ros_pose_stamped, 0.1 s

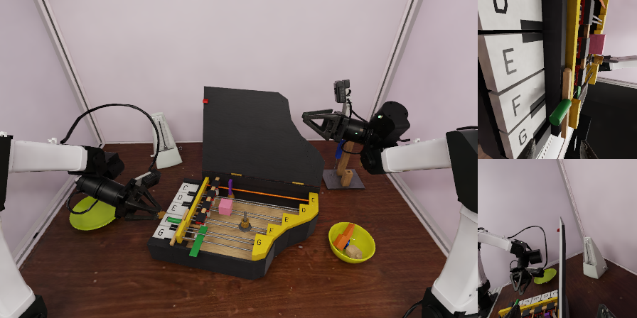R 417 -192 304, 27 95 17, 92 -21 -33, 60. L 264 204 121, -21 -89 -41, -10 -40 91, 37. Camera -163 -8 630, 78 -1 -62, -2 -100 -1
right_pose: {position: {x: 0.4174, y: -0.1923, z: 0.3035}, orientation: {x: -0.574, y: -0.294, z: -0.522, w: 0.557}}
right_gripper: {position: 0.0598}
left_pose: {position: {x: 0.2640, y: 0.2042, z: 0.1212}, orientation: {x: 0.833, y: -0.101, z: -0.060, w: 0.541}}
left_gripper: {position: 0.0369}

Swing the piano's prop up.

right_pose: {position: {x: 0.4261, y: -0.1772, z: 0.3124}, orientation: {x: -0.568, y: -0.285, z: -0.533, w: 0.559}}
right_gripper: {position: 0.0603}
left_pose: {position: {x: 0.2642, y: 0.2043, z: 0.1212}, orientation: {x: 0.833, y: -0.102, z: -0.060, w: 0.540}}
left_gripper: {position: 0.0357}
